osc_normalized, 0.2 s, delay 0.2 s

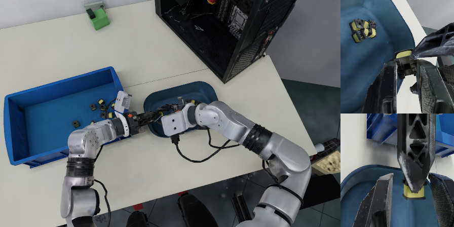R 354 -41 136, 38 73 -57, 83 0 56, 28. L 364 -33 127, 17 -94 -29, -55 -33 77, 14. Camera 118 -9 761, 35 -9 -93, -25 -97 0

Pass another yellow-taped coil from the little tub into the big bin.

[0.046, -0.146, -0.067, 0.020, 0.191, -0.400, 0.29, 0.164, 0.274, 0.049, 0.248, -0.035, 0.242, 1.00]
